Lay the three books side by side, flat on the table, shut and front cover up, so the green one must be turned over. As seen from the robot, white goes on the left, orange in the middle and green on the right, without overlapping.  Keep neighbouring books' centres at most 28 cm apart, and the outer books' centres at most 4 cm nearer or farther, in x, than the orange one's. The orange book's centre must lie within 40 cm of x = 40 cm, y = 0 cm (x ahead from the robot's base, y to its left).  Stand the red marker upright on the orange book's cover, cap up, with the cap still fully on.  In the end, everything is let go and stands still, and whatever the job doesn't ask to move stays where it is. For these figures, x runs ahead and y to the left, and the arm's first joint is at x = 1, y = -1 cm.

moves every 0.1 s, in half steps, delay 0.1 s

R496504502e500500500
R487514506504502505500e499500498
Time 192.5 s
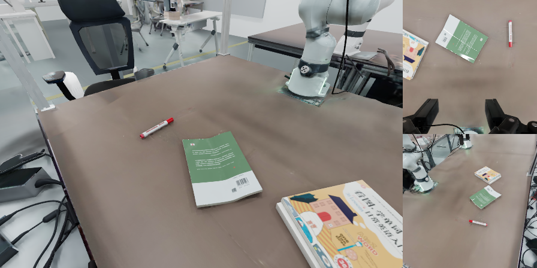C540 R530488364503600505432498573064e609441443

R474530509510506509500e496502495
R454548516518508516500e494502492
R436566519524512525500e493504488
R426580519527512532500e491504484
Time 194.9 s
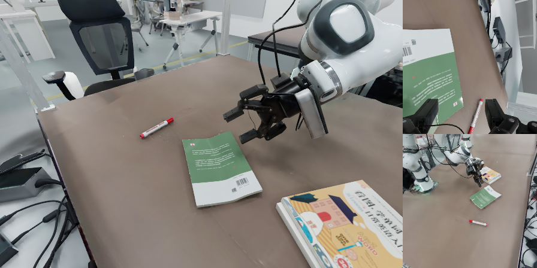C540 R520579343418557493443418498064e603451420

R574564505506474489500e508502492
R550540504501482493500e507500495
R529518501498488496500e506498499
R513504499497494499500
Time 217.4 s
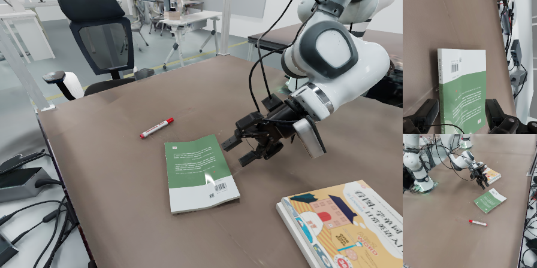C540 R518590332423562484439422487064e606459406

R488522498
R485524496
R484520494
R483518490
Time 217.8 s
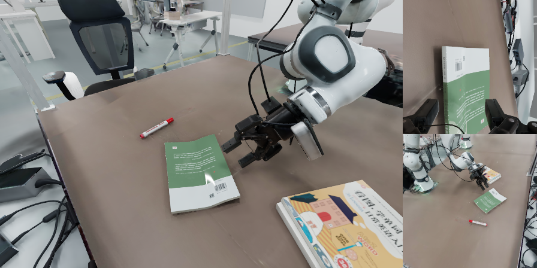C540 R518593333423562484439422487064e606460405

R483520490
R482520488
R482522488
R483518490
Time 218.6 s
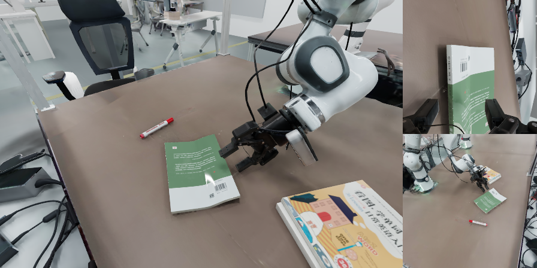C540 R517597333423562484439422487064e605463402

R489522490
R489522490
R489522490
R488524488
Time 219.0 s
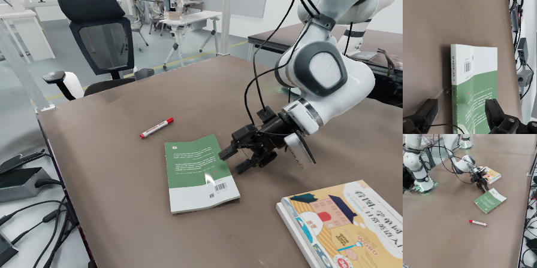C540 R517600333423562484440421487064e605464401

R500500500
hold
hold
hold
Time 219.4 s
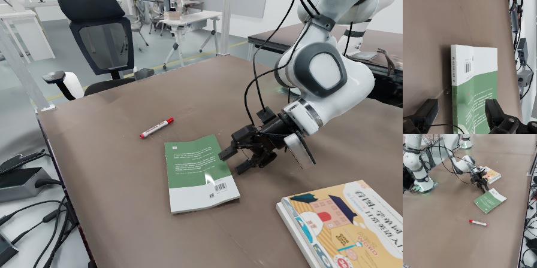C540 R517600333423562484440421487064e605464400

R499506503
R495510504
R490510511
R483512516
R477512523
R473512527
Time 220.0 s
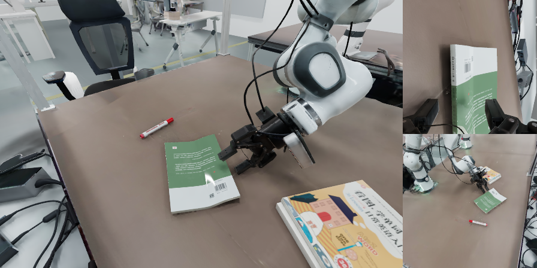C540 R516600333423562483440421487064e604464401

R472512530
R472512530
R472512532
R472512532
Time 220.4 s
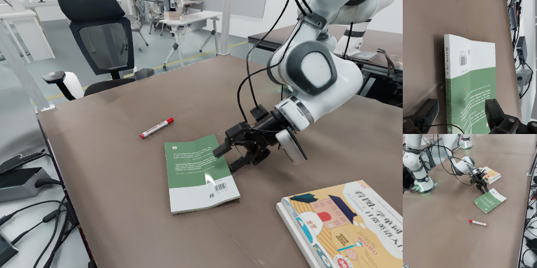C540 R513600336423561483440421487064e603464401

R472512532
R472512532
R479512527
R480510520
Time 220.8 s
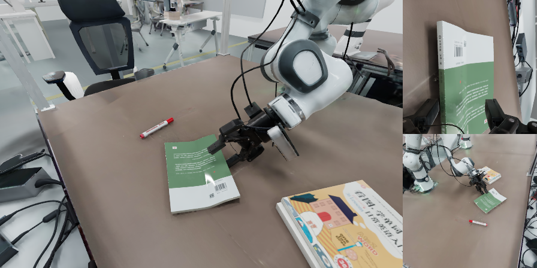C540 R509600339423562483440421487064e602464402

R500500500500500500500
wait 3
R493500499
R486500497
R488500497
R481500495
R475500493
R473502494
R470502491502502499500
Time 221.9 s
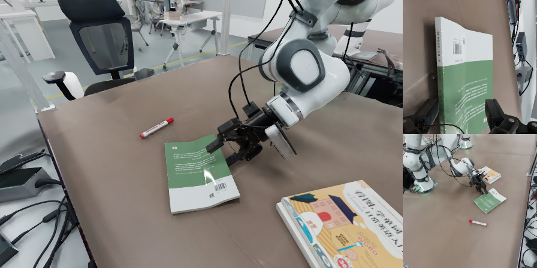C540 R508600339423562483440421488064e601464402

R467504490
R469504489
R474504491
R477502493
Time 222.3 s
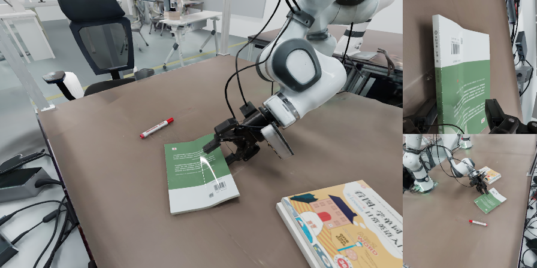C540 R507600339424562483439422488064e600465402

R480502494
R481502495
R481502495
R481502495
R481502495
R481502495
R483502496
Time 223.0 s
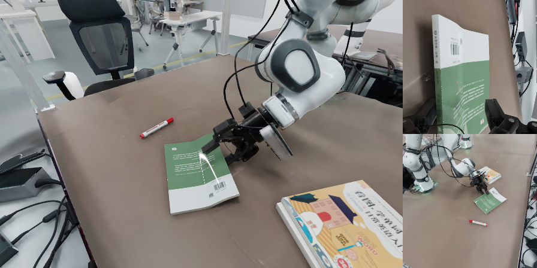C540 R506600339423562483439422488064e600466401

R488502498
R496502500
hold
hold
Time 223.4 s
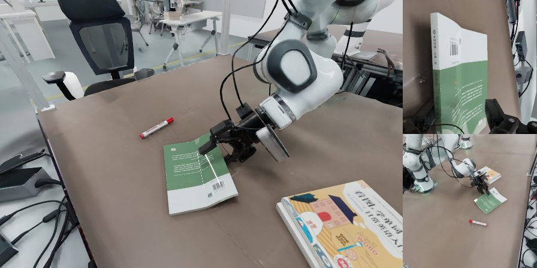C540 R504600338423562483439422487064e599466401

hold
R501502502501500502460
R501502502501500502460
R501502502501500502460
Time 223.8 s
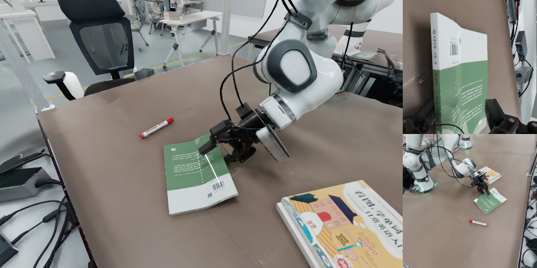C540 R504600338423562484439422487059e599467401

R500498500501500502460
R499494498501500502460
R498490496499500503471
R498488495499500503483
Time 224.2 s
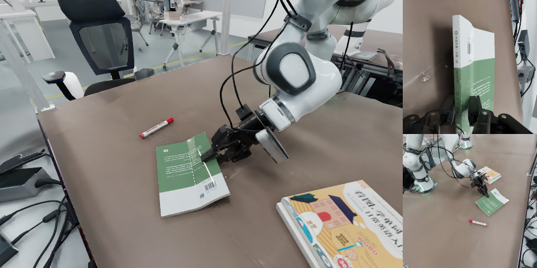C540 R504601339423562484439422487017e599467400

R501490497498500501484
R504492498500500500484
R504492498500500500484
R504494498
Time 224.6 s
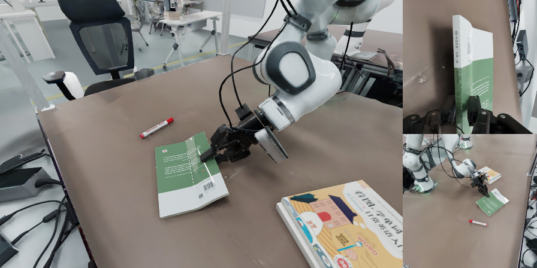C540 R503601338423562484439422487016e599467400

R504494500
R504494500
R504494500
R502472499501498493490
R497450499503498486490
R495426502505498476490
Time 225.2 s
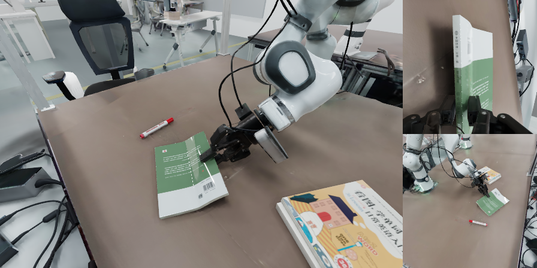C540 R503600338424563485438422487016e598467401

R493410505504498470490
R497400508503500468490
R504410509501500473490
R515414513502504471486
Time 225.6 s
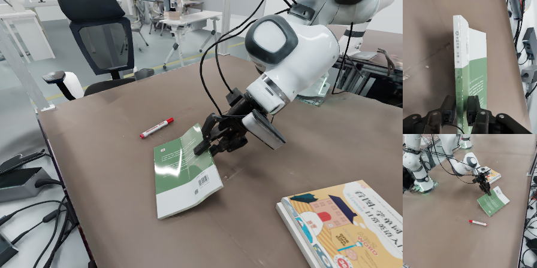C540 R499590337434574488428433485013e596462407

R530436518504504474488
R538436518503514468489
R541432519506524465490
R545428522507530460491
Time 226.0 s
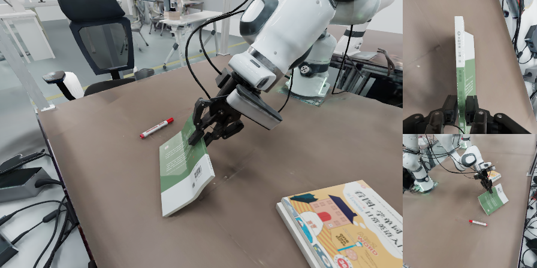C540 R497581337444583491418444488010e594457414

R542424521506532458491
R531422521502532460491
R524422525501534462491
R520430531498534461491
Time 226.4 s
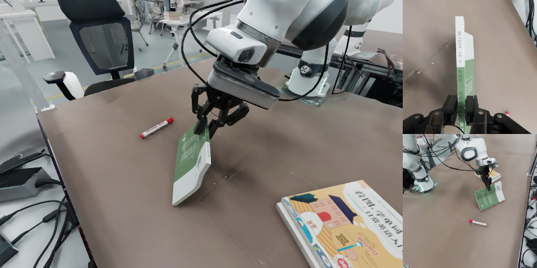C540 R501573339464593500407464502010e593454420

R521438534498534461491
R524446540498532460491
R525450543496532460491
R527458547493532459491
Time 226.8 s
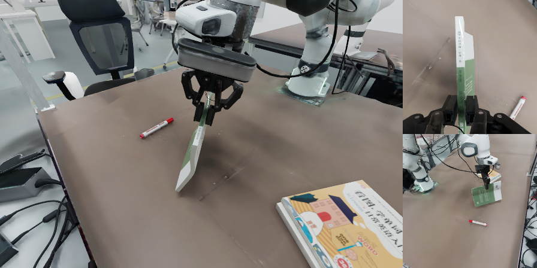C540 R501567344484599502403484520010e590454423

R527464552491534460491
R528472555489534459491
R530478559489534459491
R533484562485532461491
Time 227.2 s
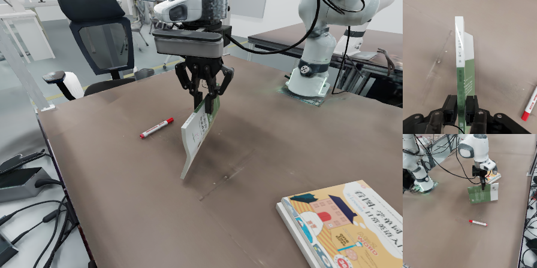C540 R502565352504600497408504538010e587454426

R534488564485532461491
R538494566482532460491
R543500569481532460491
R546508570479532461491
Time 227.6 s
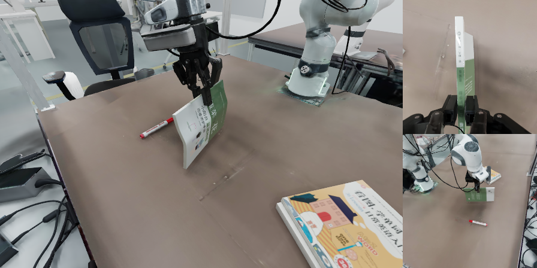C540 R502566362520597485418525552010e583454431

R546512571477532462491
R547516569476532465491
R548514560477528467491
R546508545481522471491
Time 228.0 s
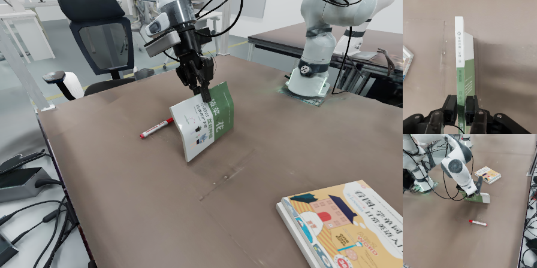C540 R502571373531589468434545560010e580454437

R546506530485514476491
R541504515487506480491
R540504507489502481491
R541506504490500482491
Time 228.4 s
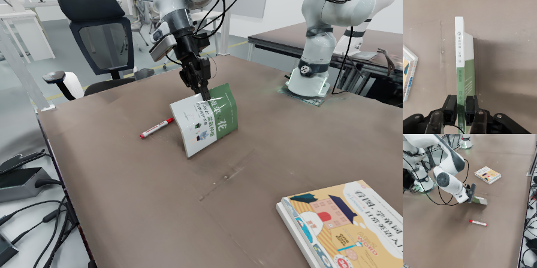C540 R503574380534584457443555562010e578455441

R541508504492498482491
R541510504493498484491
R541514504493498484491
R539514505493496484491
